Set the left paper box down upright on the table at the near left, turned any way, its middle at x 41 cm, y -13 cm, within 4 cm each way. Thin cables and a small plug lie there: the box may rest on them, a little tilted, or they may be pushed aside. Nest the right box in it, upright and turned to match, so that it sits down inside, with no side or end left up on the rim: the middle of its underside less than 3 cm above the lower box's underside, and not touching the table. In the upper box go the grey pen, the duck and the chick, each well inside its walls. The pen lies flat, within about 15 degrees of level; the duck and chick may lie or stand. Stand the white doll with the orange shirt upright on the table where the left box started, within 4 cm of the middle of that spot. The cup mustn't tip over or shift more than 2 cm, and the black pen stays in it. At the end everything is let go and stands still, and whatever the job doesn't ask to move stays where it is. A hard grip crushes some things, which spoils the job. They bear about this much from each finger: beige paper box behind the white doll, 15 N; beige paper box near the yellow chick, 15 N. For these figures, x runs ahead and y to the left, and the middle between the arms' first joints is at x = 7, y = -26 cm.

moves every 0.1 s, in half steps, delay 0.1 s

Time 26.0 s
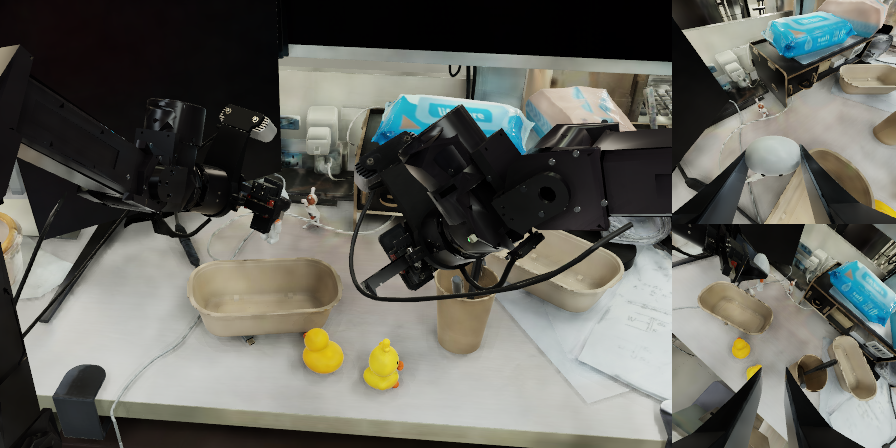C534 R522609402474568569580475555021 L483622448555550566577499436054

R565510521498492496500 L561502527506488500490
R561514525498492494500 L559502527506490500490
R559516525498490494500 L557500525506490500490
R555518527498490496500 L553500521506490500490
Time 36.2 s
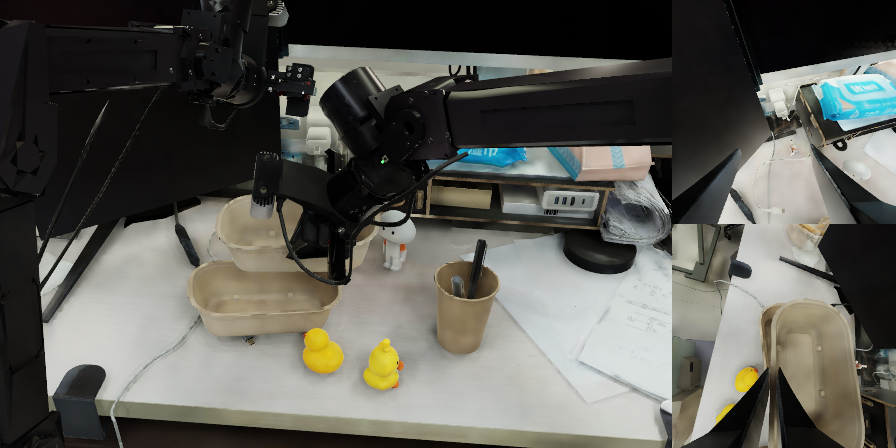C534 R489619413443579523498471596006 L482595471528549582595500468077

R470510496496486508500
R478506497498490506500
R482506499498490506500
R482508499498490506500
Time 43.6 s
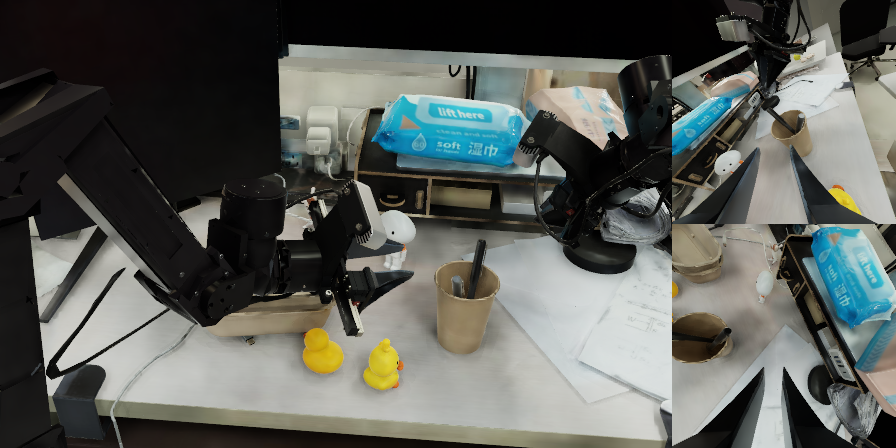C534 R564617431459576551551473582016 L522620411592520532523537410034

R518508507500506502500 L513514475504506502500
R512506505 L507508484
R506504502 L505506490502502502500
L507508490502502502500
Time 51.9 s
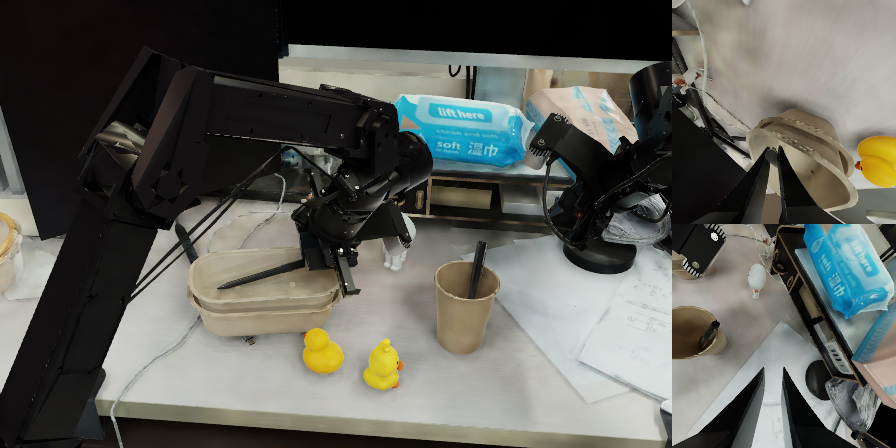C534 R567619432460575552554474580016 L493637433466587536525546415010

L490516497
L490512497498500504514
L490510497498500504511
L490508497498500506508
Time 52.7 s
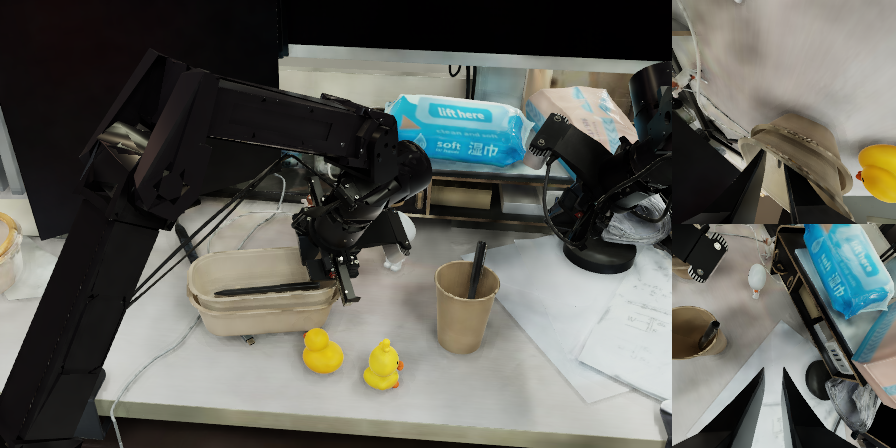C534 R567619432460575552554474580016 L493640433466587537525546415020

L492504496
L494500498
hold
hold
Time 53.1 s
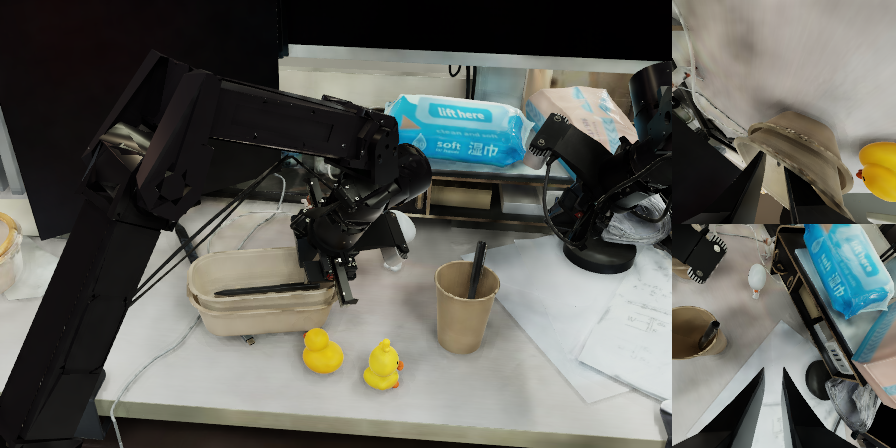C534 R567619432460575552554474580016 L492640432464586536524546414020

hold
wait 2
L505478490
L513456479
L513452477502490496500
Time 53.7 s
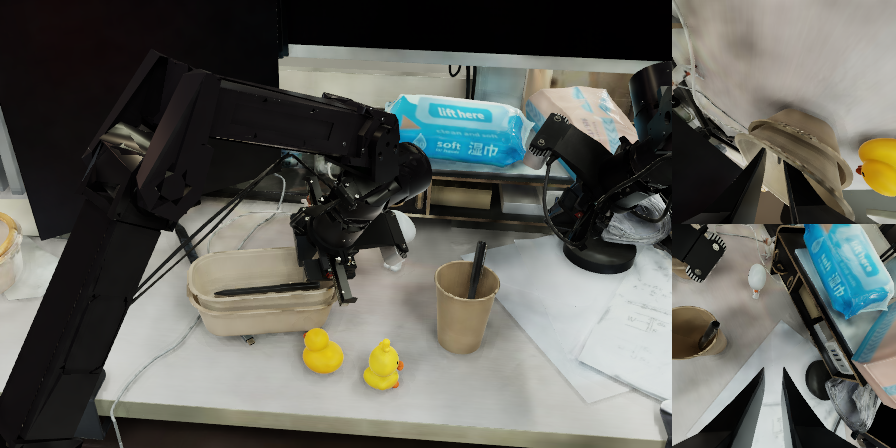C534 R567619432460575552554474580016 L492639431463586535524545414020

L511456477504482492500
L503470482505470486500
L501476482507462482500
L501480480507458480500
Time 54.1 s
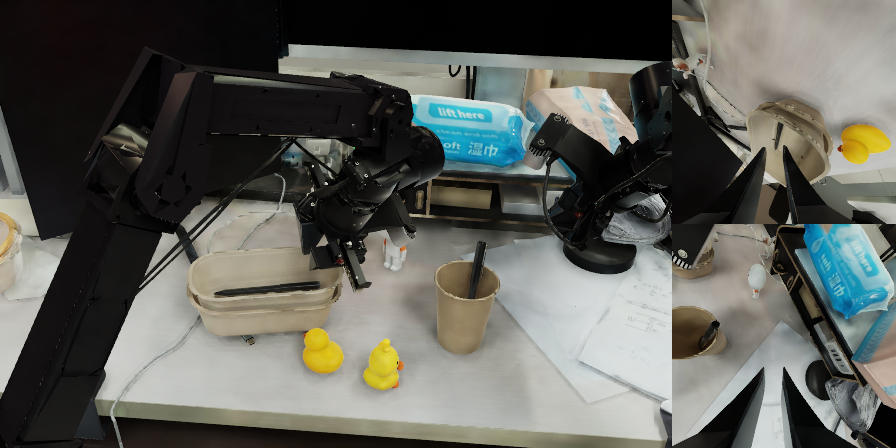C534 R567619432460575552554474580016 L494632428463587533535546419020

L501480480507456480500
L503482478507456480500
L503484476507456480500
L505486474507456478540
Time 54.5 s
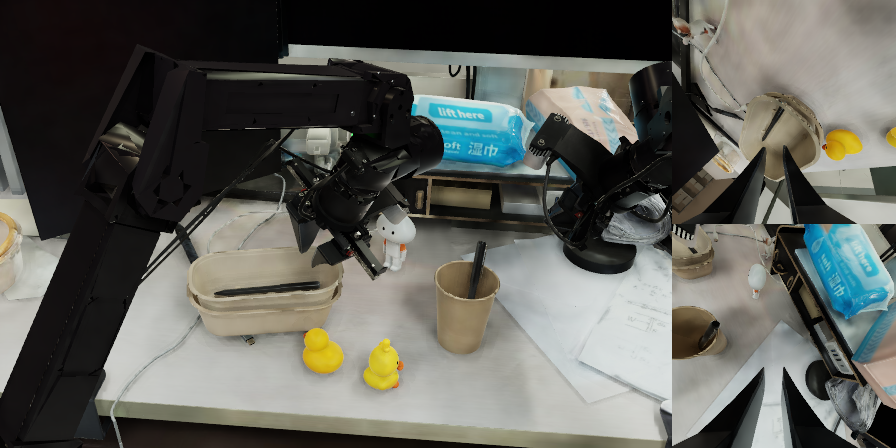C534 R567619432460575552554474580016 L493629426464589528559545433020

L509486474507456478540
L509488472505456478536
L508490470505458478517
L508492470505458478506
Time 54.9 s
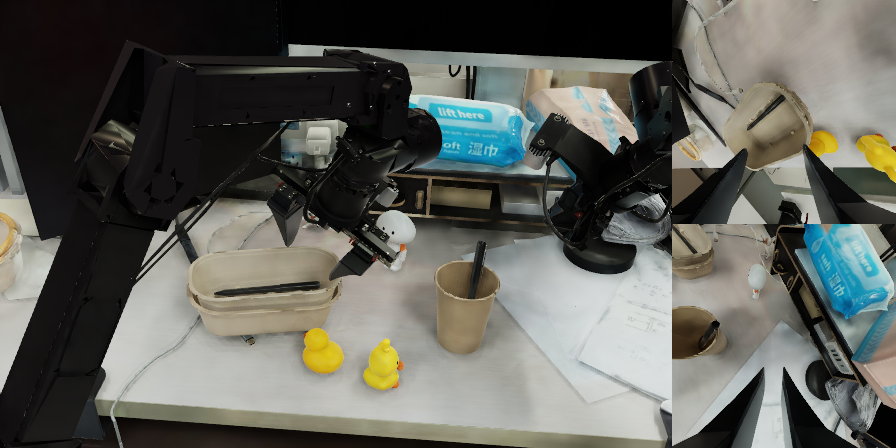C534 R567619432460575552554474580016 L494628422468592523579540453065

L510496467505456478500
L510500467505456478500
L512502467505456478500
L514504467505458476500
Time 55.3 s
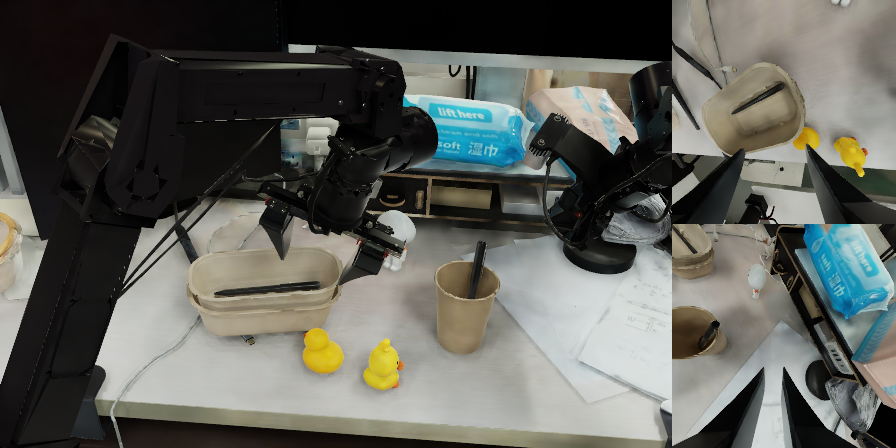C534 R567619432460575552554474580016 L495627416473594519592531477068

L514508467505458476500
L516510469505458476500
L516512469503458476500
L514516469501460476500
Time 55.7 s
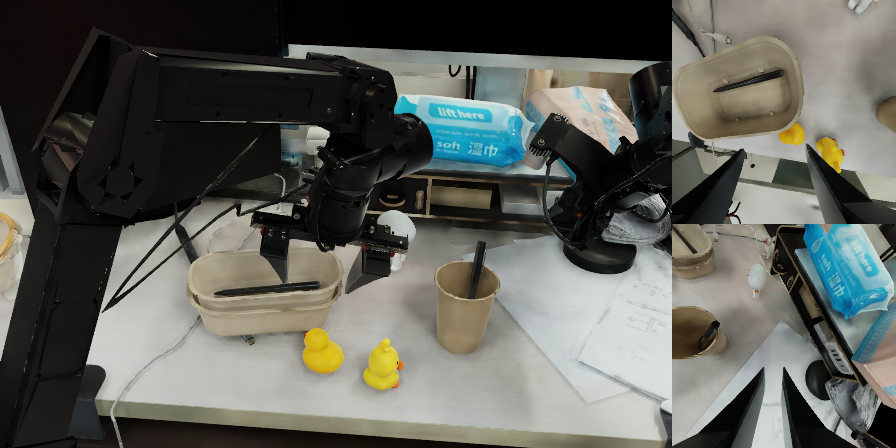C534 R567619432460575552554474580016 L496629411479596516598521498068

L513518471501462478500
L513520477501466480500
L513518481499470482500
L509510487499480486500
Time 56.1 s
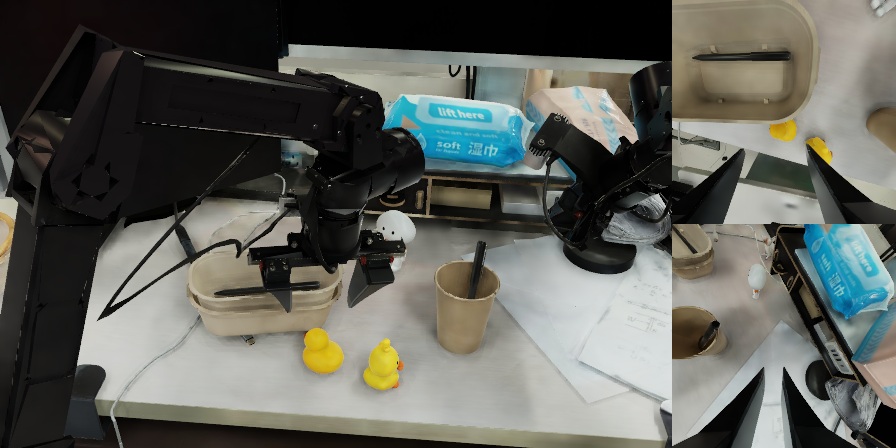C534 R567619432460575552554474580016 L497633406487598513597510521068

L507510490499486488500
L506510492499486490500
L508512492497486490500
L506512494497486490500
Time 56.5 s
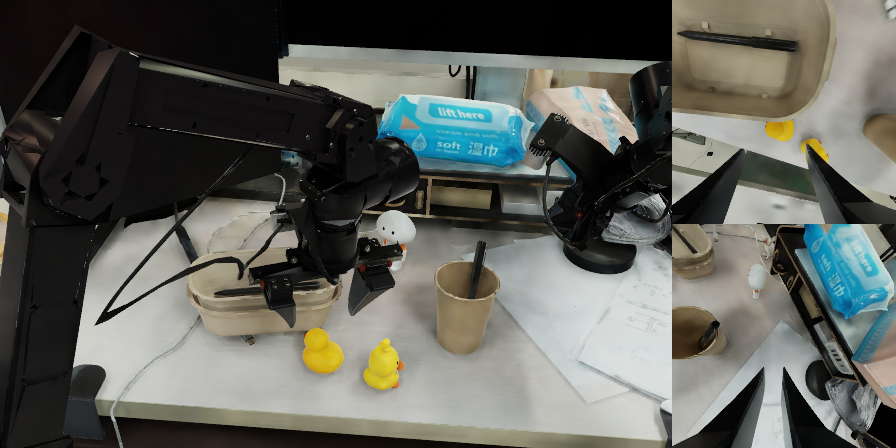C534 R567619432460575552554474580016 L498636404491599512595505531068

L506512494497488490500
L504510496497488490500
L506504496498492492500
L506500498498496494500
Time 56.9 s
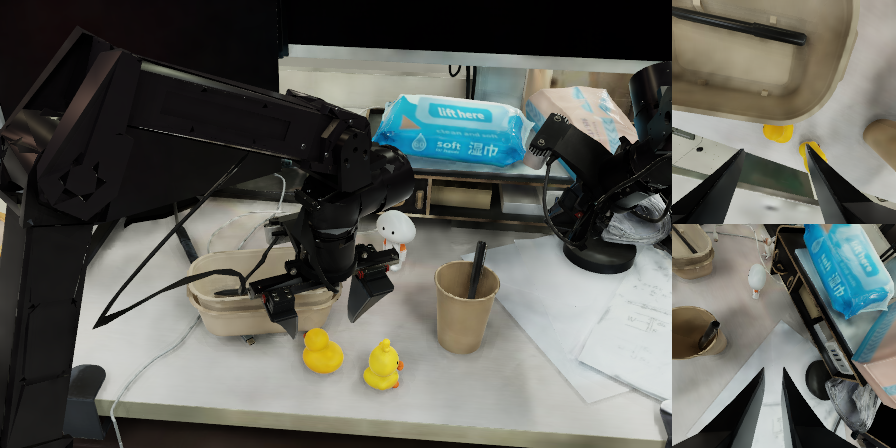C534 R567619432460575552554474580016 L498639404494599510592502538068

L504498498
L504498498
L504498496
L504498496
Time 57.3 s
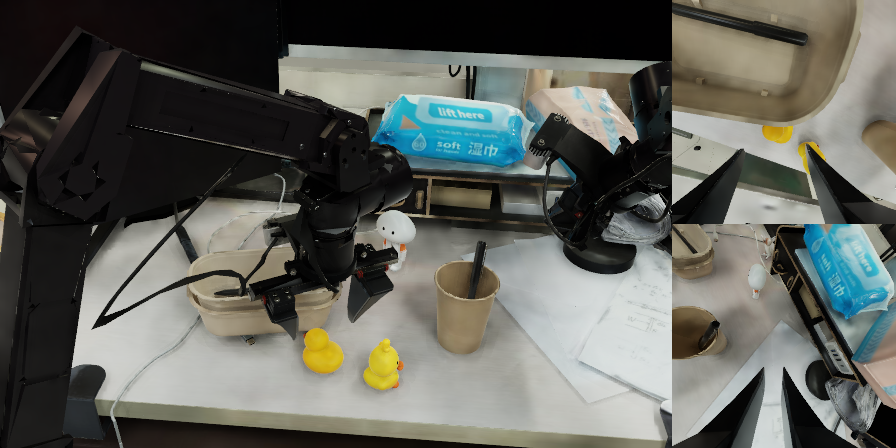C534 R567619432460575552554474580016 L498639404495599510592501539068

hold
hold
hold
hold
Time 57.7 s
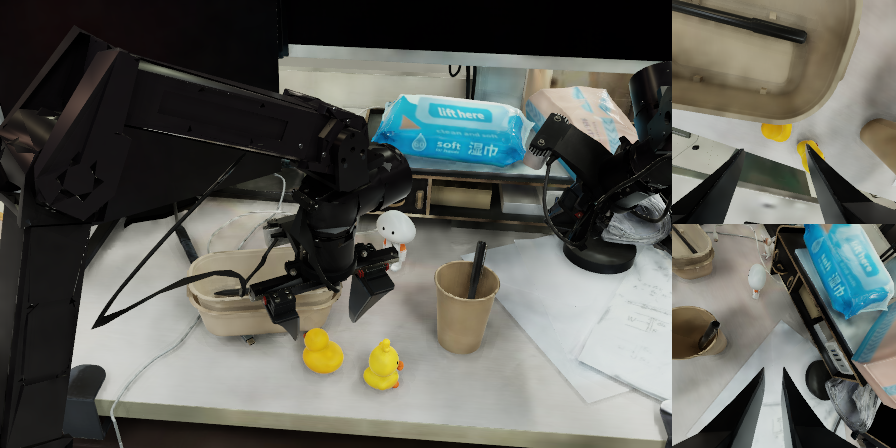C534 R567619432460575552554474580016 L499639403496599509592500539068

L500522502
L502544504
L502554504
L502556504
L502544506
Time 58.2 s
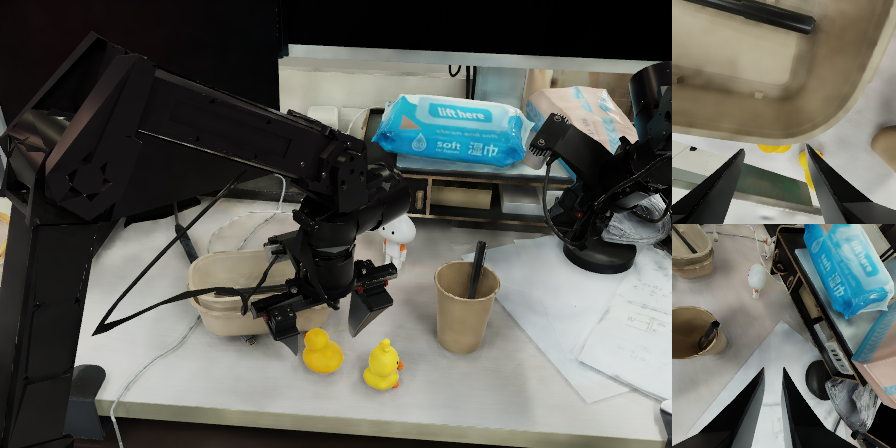C534 R567619432460575552554474580016 L499645403496600509592500540068

L502534504
L502520502502502500460
L500514502500502500460
L498508502500502502460
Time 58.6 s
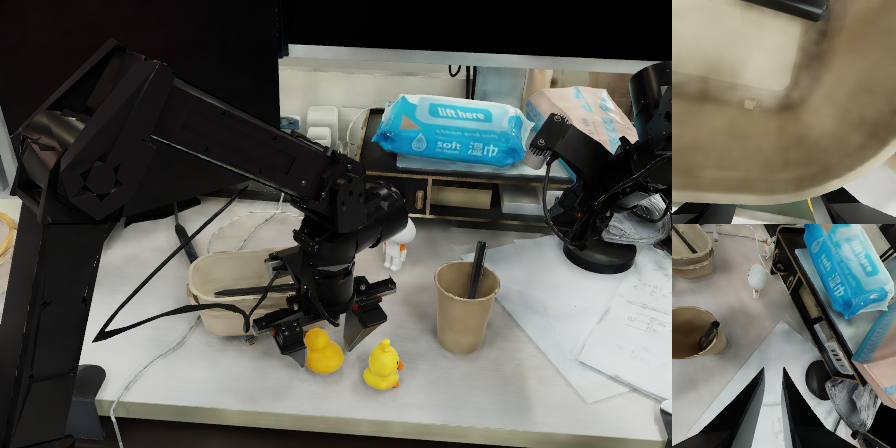C534 R567619432460575552554474580016 L499650404497599510592499540046

L500506500500502502463
L500506500500502502464
L498506502500500502464
L486498493
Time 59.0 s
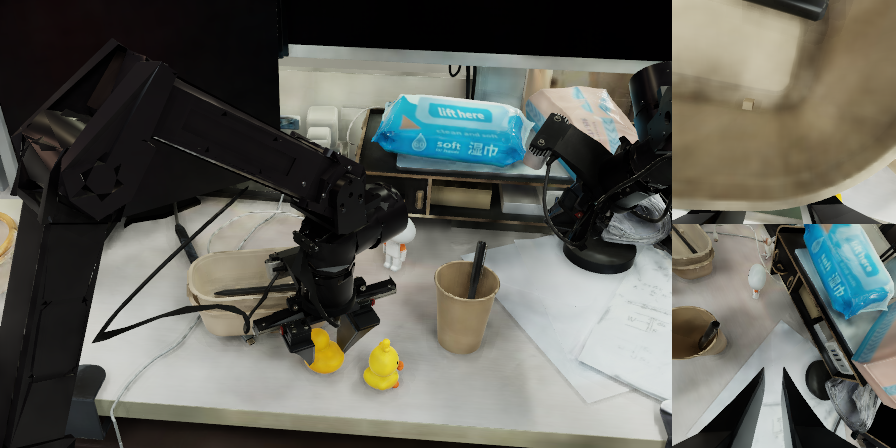C534 R567619432460575552554474580016 L499651404497599510592499540037

L471486485
L467458482
L471436485
L483420491
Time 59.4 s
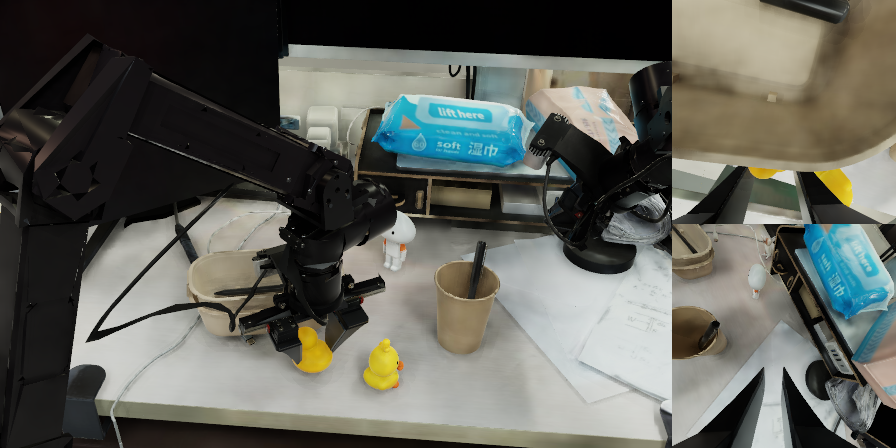C534 R567619432460575552554474580016 L495647402497599510592499540037

L490412495
L492444496
L492478494
L494498496
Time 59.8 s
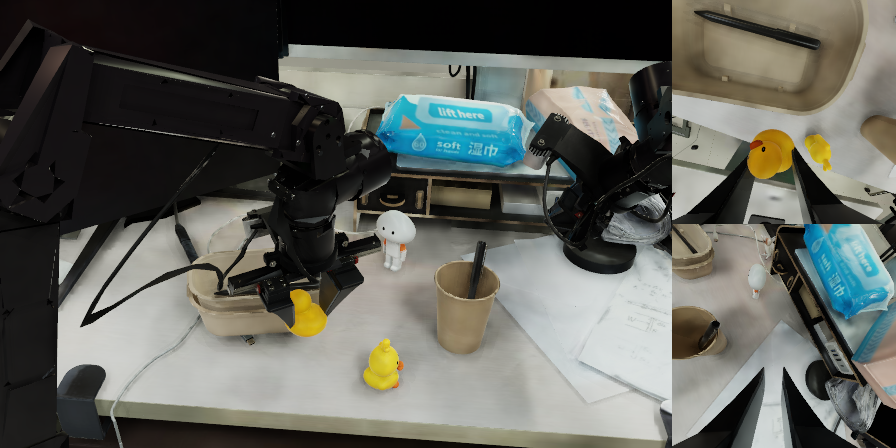C534 R567619432460575552554474580016 L494634402497599510592499540037

hold
hold
hold
hold
hold
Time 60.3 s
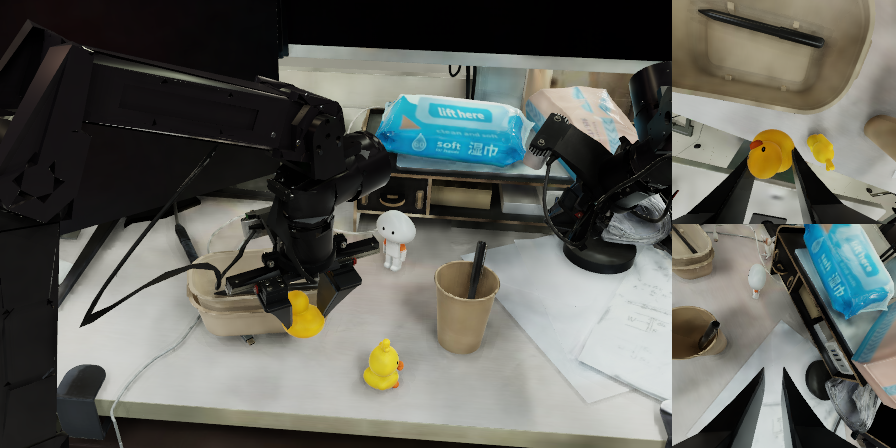C534 R567619432460575552554474580016 L493634401496599510592500540037

hold
hold
R475500485496508502540 L486478499502506500490
R452500470494516504540 L470458500502512500490
R440498463494522504536 L458450510502514500490
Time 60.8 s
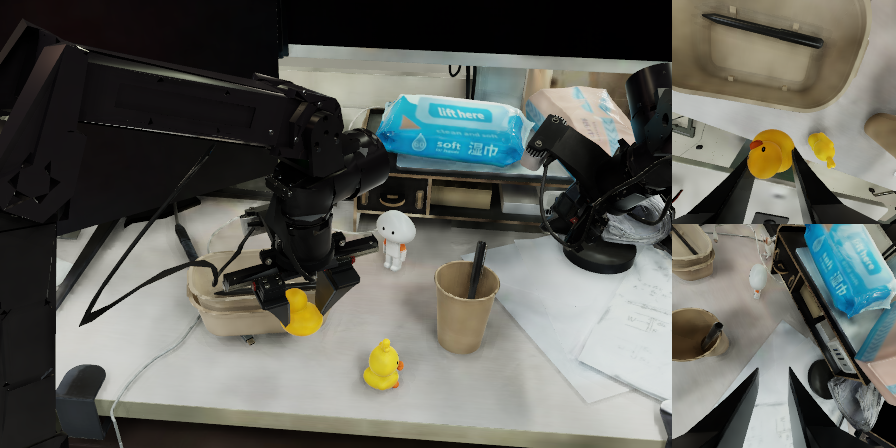C534 R564619430461576552556475579038 L492632401496599510593499538037

R444496465494526502517 L455456522500514500490
R446498465492528502506 L462470532500514500490
R446498463490530505500 L468480536500516500490
R448498461488530505500 L474492537500516498490
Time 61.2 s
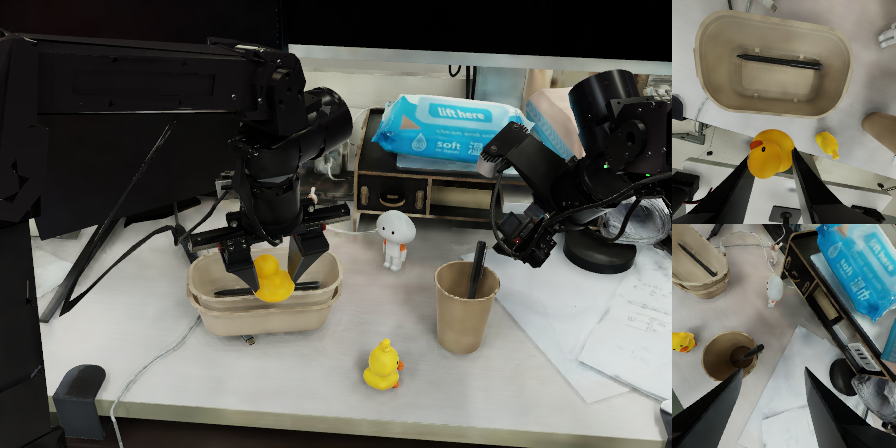C534 R552618422466577553566480573064 L484624406497599512595499531037

R450500459488530503500 L476498539498514498490
R452502456488530503500 L478508537498514500490
R454500458488532503500 L480510535498514500490
R458498462488530503500 L484514533498512498490
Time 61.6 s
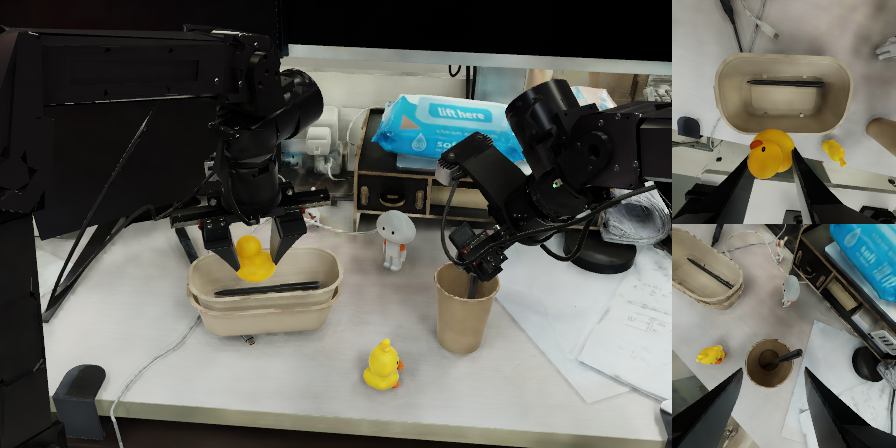C534 R541619413472581552576486563064 L479624413497599512597500523037

R460502464488530503500 L486516533498512498490
R464512466488528501500 L487522527498512498490
R466516468488526501500 L491526520498510498490
R469518476490526501500 L497530512500506498490
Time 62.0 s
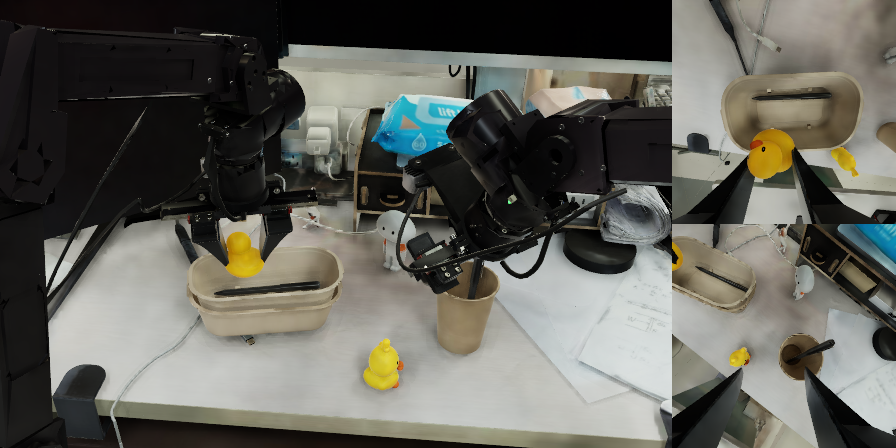C534 R533619407477584549584492554064 L475626418497599511599501517037

R471520478490524499500 L502534504
R475520483492522498500 L504534502
R477520485492522498500 L504532504
R477520487492520500500 L504530502
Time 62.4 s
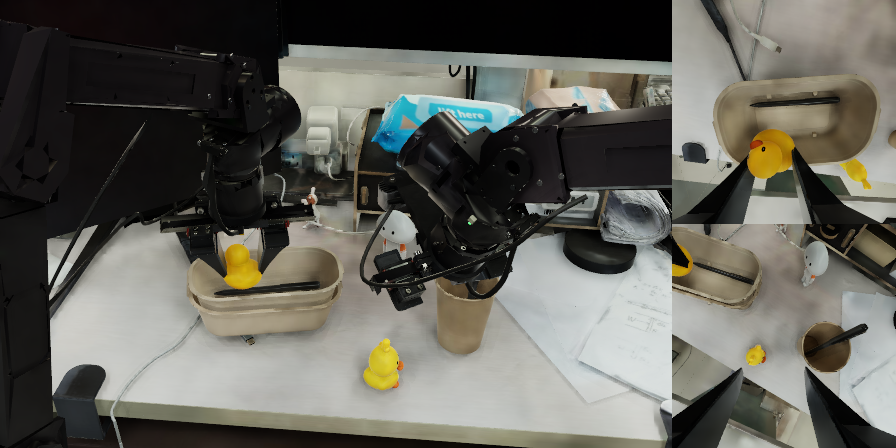C534 R525624401483588545591497542064 L474632420497599511599501514037

R479520489492518498500 L506530502
R482520491494518498500 L504528502
R482520493496518498500 L504526502
R484518493496516498500 L504524502
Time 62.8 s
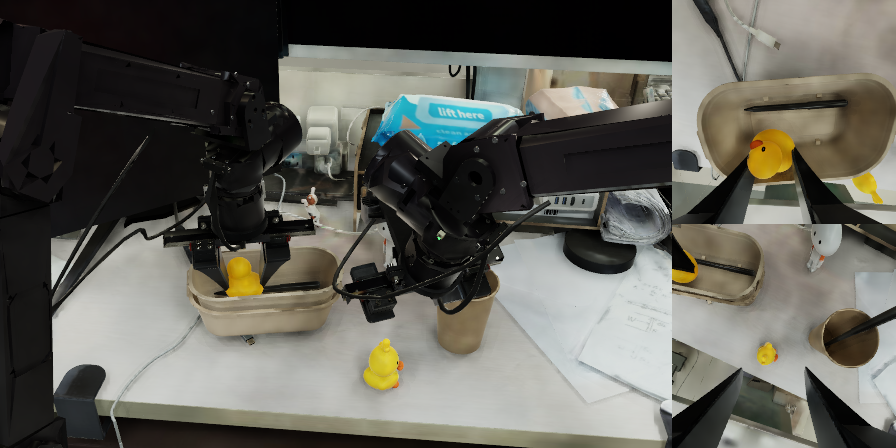C534 R521628398486590541594500533064 L474637420498599511599501514037

R488514497496514498500 L504524502
R494508500498510498500 L504518502
R496508500498508496500 L504514502
R494510498498508496500 L504512500
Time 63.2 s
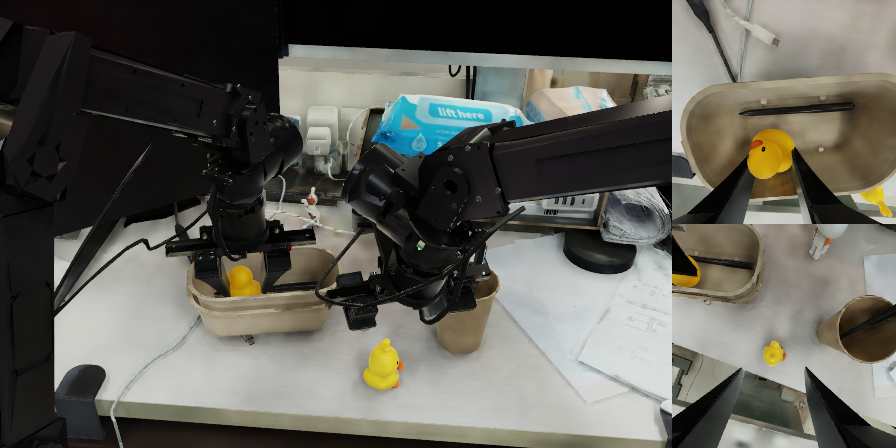C534 R518630397488592538596501527064 L475640420498599511599501514037

R494512496498508496500 L502514500
R494510498498508498500 L502512500498500496518
R494510500498508498500 L504508500498500496518
R496510500498508498500 L504508500498500498515
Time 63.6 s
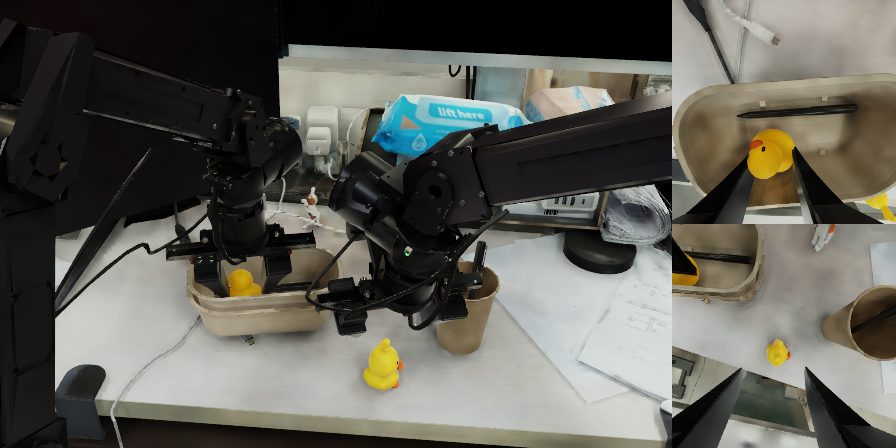C534 R516632396490593536597502523064 L474641420498599511599500514045

R500506498 L504506500
R502502500 L504504500
hold
hold
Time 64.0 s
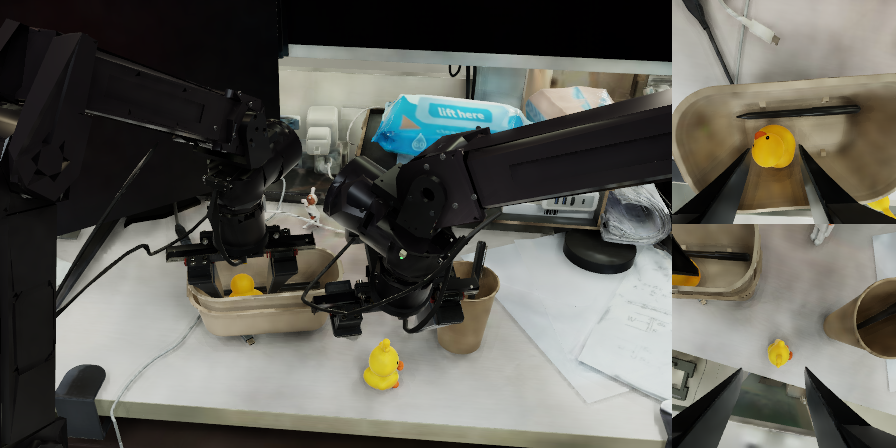C534 R516634396491593535598502520064 L474642420498599511599501514053

hold
R500524508 L502476498
R501546514 L502448496
R501558518 L500434494
R501556516 L498434492
R499544514 L478440497498496500500
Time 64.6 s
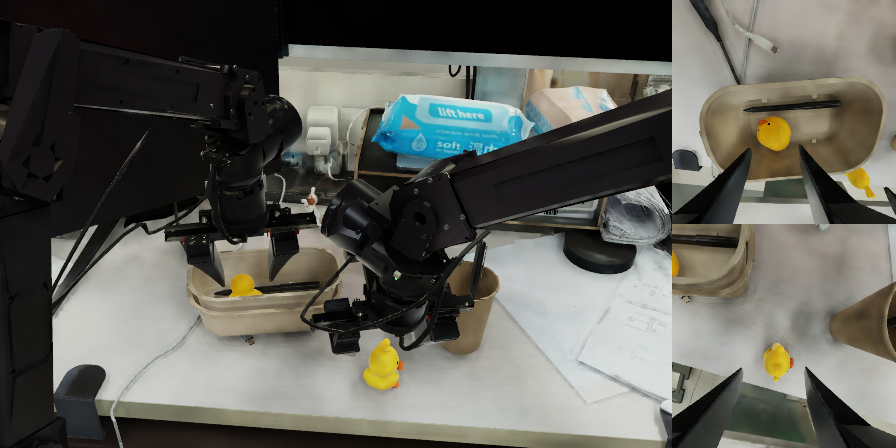C534 R516642398492593535598501519064 L475633420499599511599500514053

R499536510 L458442502498494500500
R496520506502498500460 L444442509500490500500
R498510504502498498460 L442442509500490500500
R500504502502498498460 L458456506498492500500
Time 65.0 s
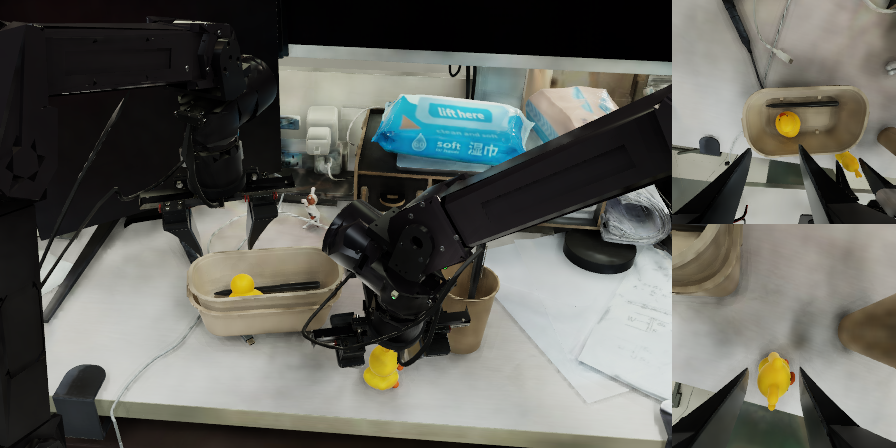C534 R515647399492593536598501519042 L468623422499599511598499519053

R500502502502500498469 L460464504498490500500
R502502502502500498477 L458464506498488500500
R502500502502500498477 L454466508498486500500
R502500502502500500477 L456472508500486502500
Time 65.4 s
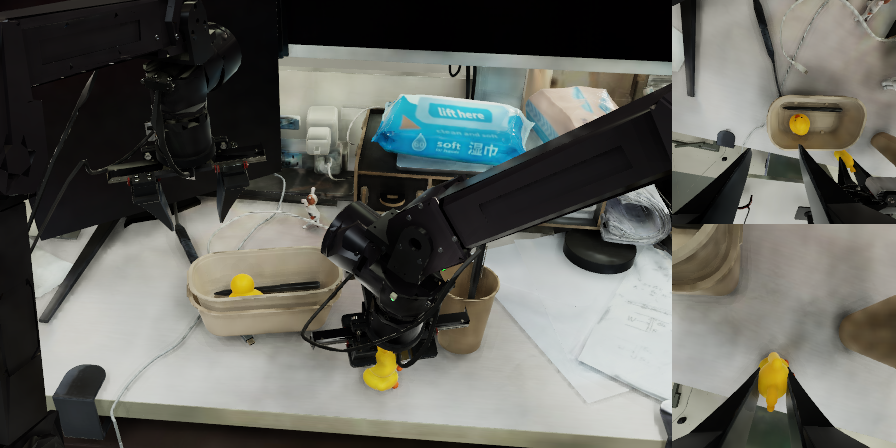C534 R515648399492593536598501520025 L460615424498599511596499527053

L460482504498488502500
L460486506498488500500
R500482502 L460488506498486500500
R500462502 L462492504498486500500
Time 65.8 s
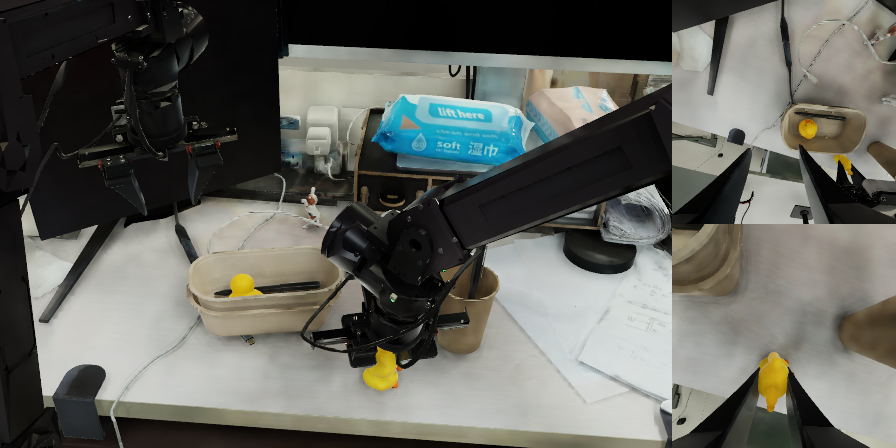C534 R515648399492593536598500520025 L452611426497599511594499535053

R493438510 L468494504498488500500
R487430515 L472496503498488500500
R491448511 L480496501498490500500
R491462511 L484498501500492500500
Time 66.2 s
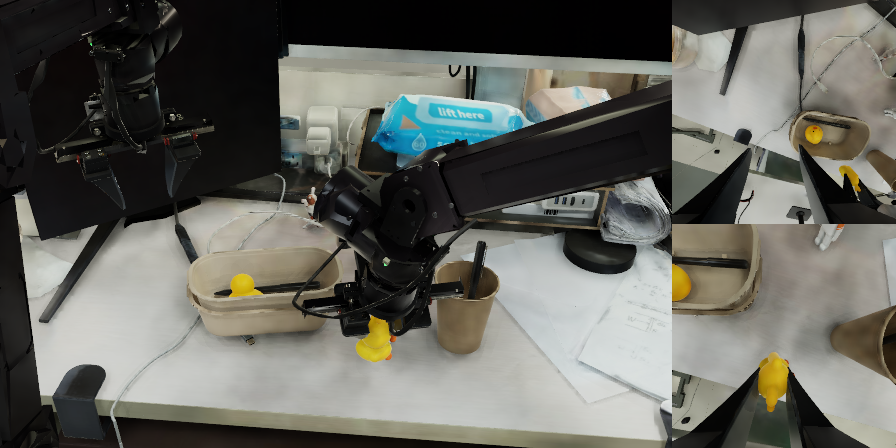C534 R513639401492592537598501520025 L447610428496599510591499541053

R487468515 L486498501500492500500
R485472519 L486498501500492500500
R491480513 L488498501500494500500
R494486508 L492498500
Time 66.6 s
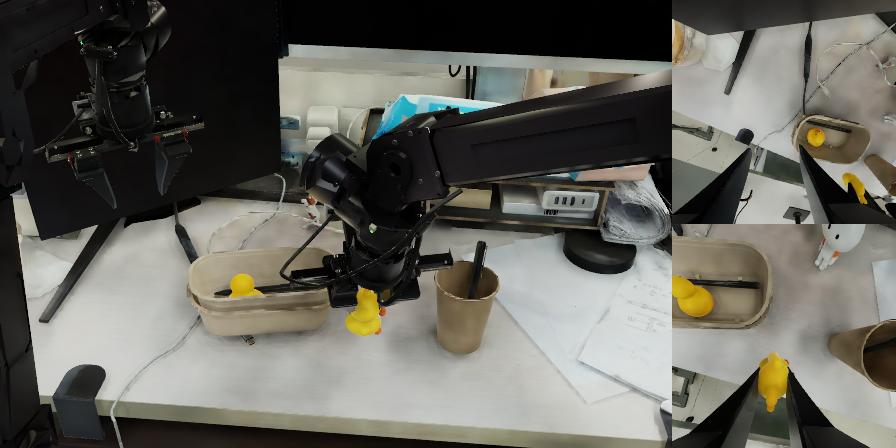C534 R510631405492592537598501520025 L444610428496599510589499546053

R498494502 L490498501498494500500
L486496501498492500500
L484498501498492500500
L484498501500492500500
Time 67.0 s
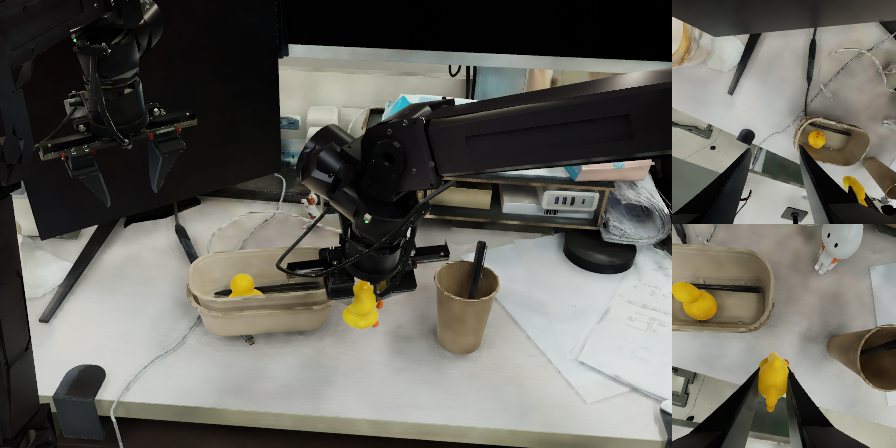C534 R509630406492593537598500520025 L442609429495599510588499548053

L484498501500490500500
L486498501500492500500
L492498500
hold
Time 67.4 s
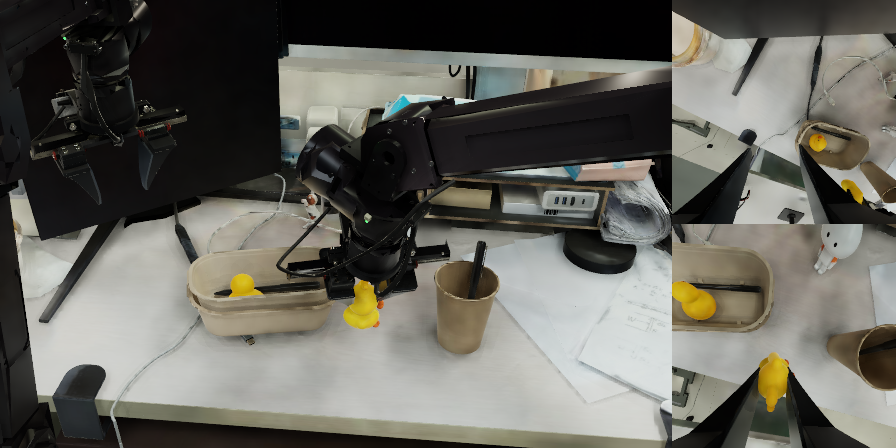C534 R510630406493593537598500519025 L440609429495599510585499552053

hold
hold
R483478515
R466454530
R458450538
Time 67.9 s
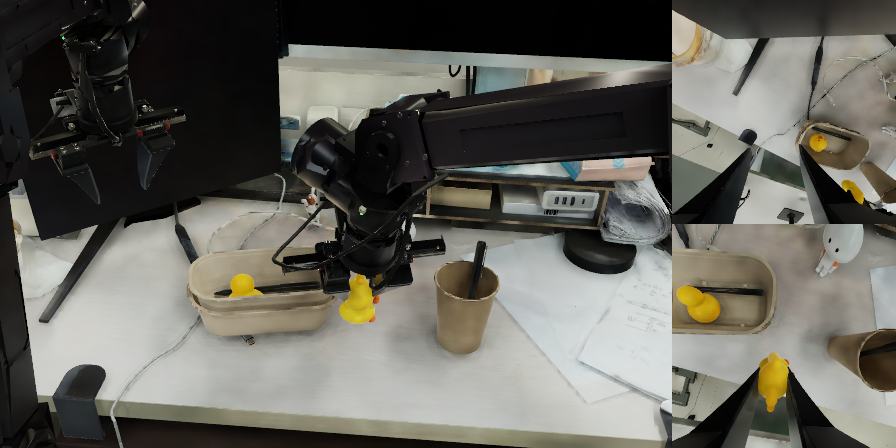C534 R507627408492593537598501519025 L439609429495599510585499552053

R464460536
R468478536
R468486538
R468498536
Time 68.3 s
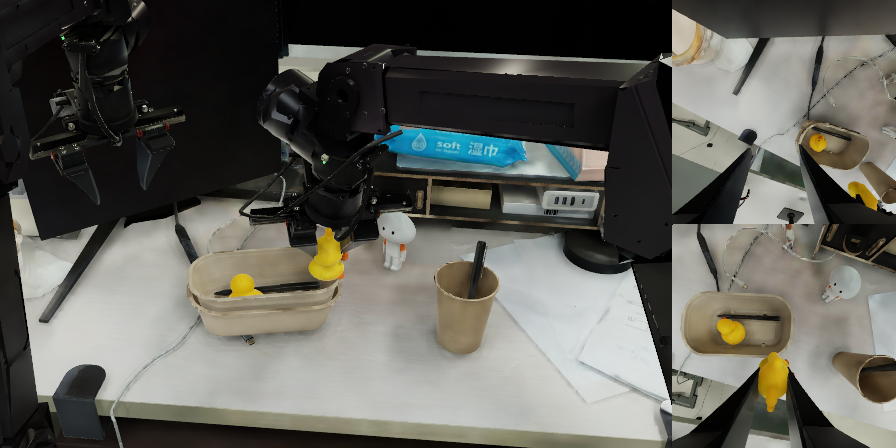C534 R499620416492593537598501519025 L439609429495599510585499553053

R468506536
R472514532
R474520529
R479526521
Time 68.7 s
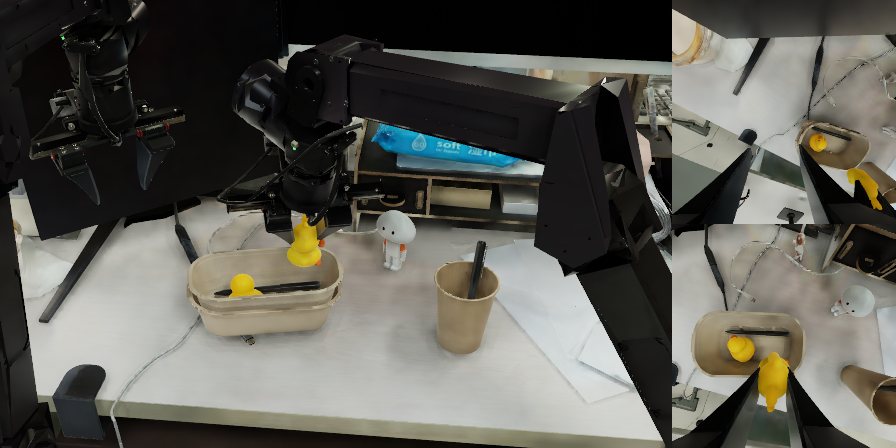C534 R493621422492593537598501519025 L439609429495599510585499553053

R485530515
R490532509
R492530506
R496532504
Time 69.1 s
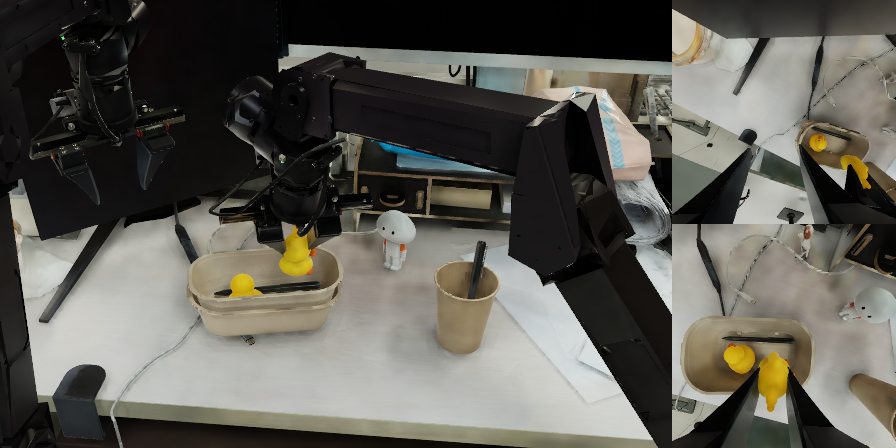C534 R490627425493593536598500519025 L439609429495599510585499553053

R496530502
R496524504
R496518504
R496508502
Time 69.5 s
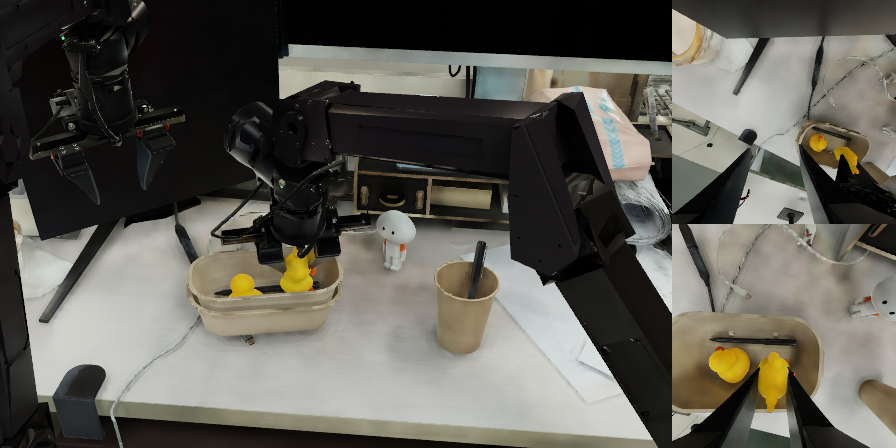C534 R490635425494593535598499520025 L439609429495599510585499553053

R496504502
R496506502
R498508502
R498506502
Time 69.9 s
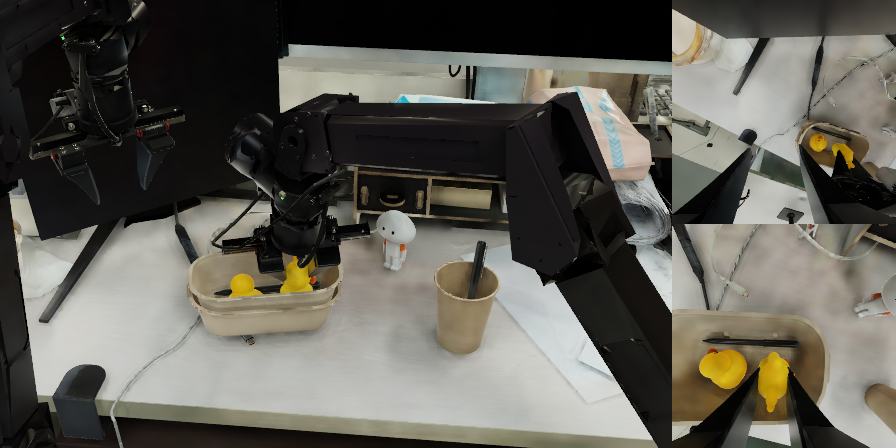C534 R490638426494593535598499520025 L439609429495599510585499553053

R498508502
hold
R496498502502500502520
R496496502502500502520
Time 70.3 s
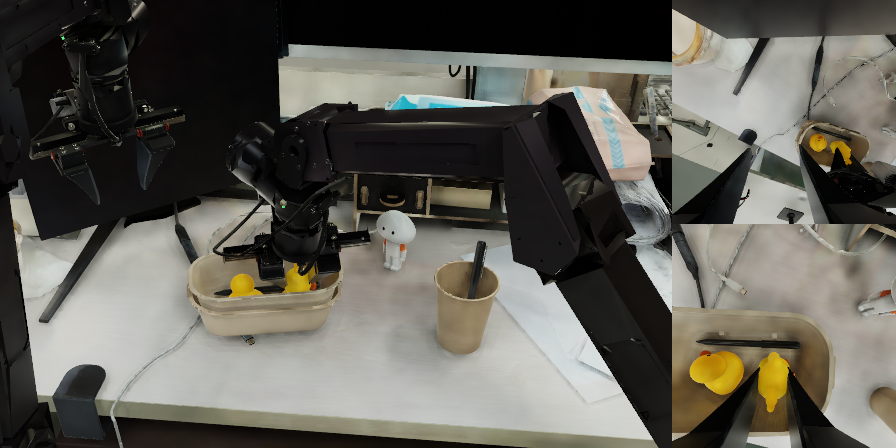C534 R490640426494593535598499519026 L439609429495599510585499553053

R498496500502500502517
R498496500
R498496500
R498494500
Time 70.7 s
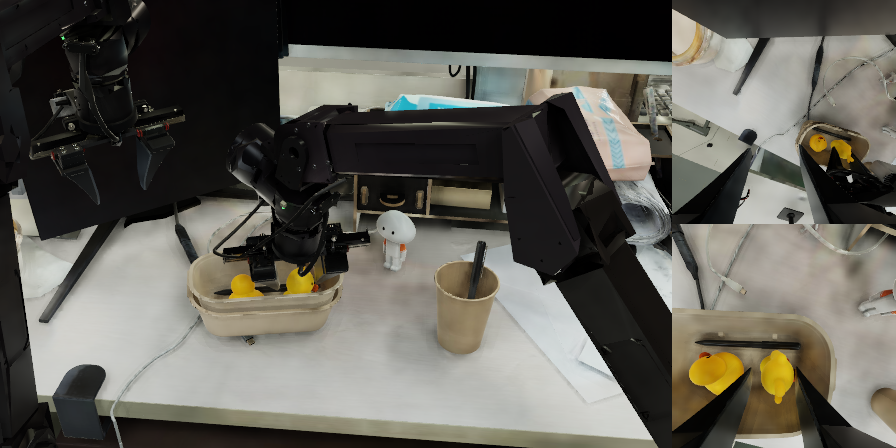C534 R490640426493593535598499519043 L439609429495599510585499553053

R498494500
R498494500
R498494500
R500496500
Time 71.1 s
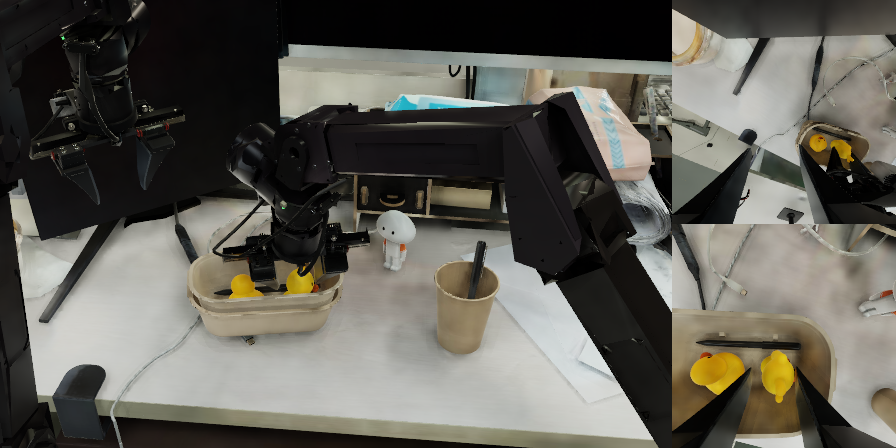C534 R490640426493593536598500520043 L439609429495599510585499553053

hold
hold
hold
R502474496
R504448492
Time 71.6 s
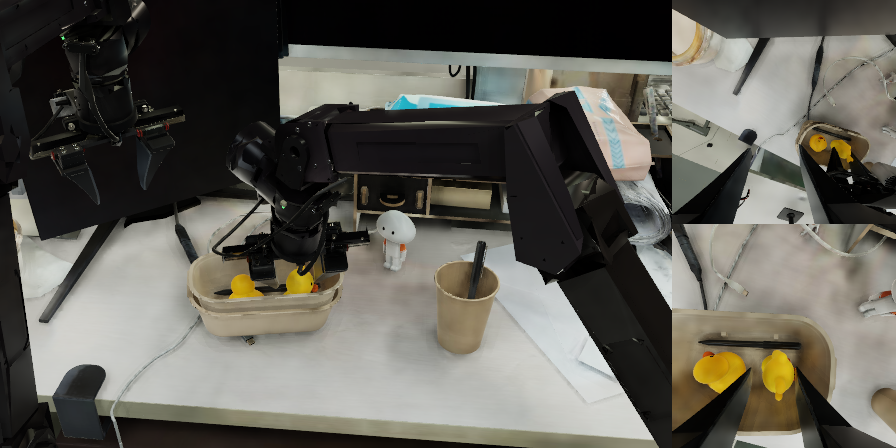C534 R490639425493593536598500520043 L439609429495599510585499553053

R503430488
R505430486
R513452483
R519468483500498498500
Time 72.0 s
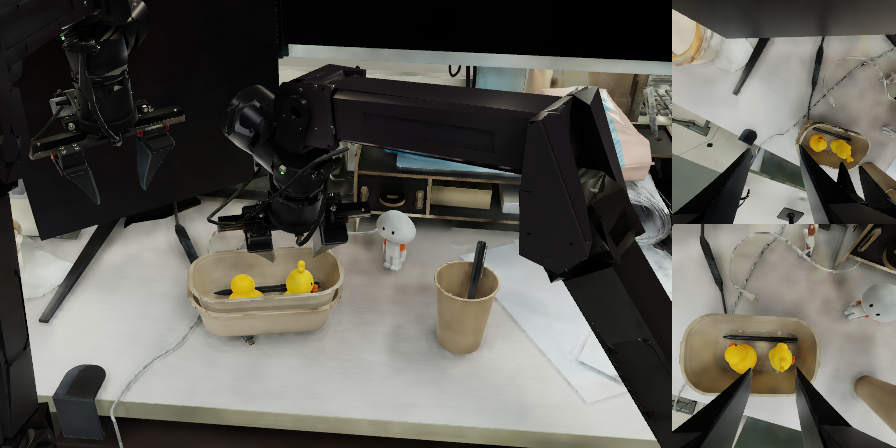C534 R490628424492593537598501520043 L439609429495599510585499553053

R521484483
R519492483
R511500489
R508500492
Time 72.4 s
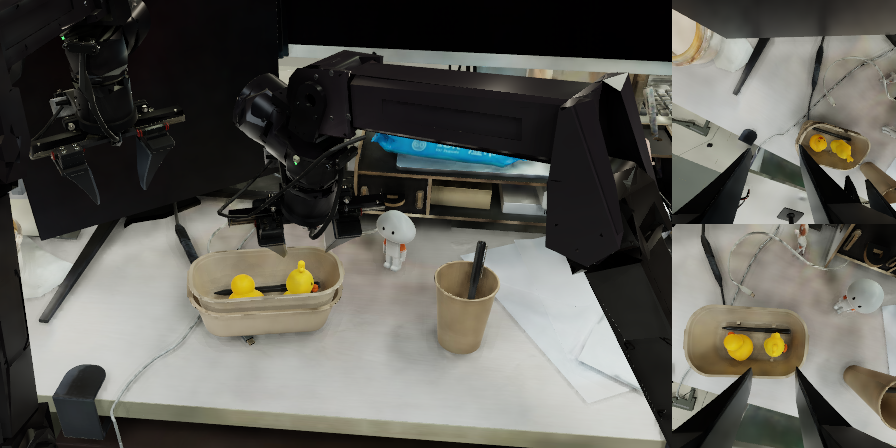C534 R493624421492593537598501521043 L439609429495599510585499553053

R510500491
R510500491
R510500491
R512500491500502500500
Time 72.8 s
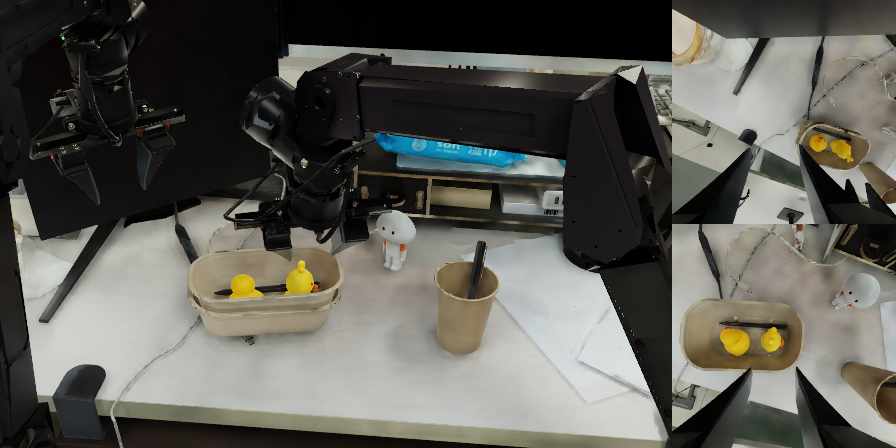C534 R495624419492593537598500521043 L439609429495599510585499553053

R510500491
R506500496
hold
hold
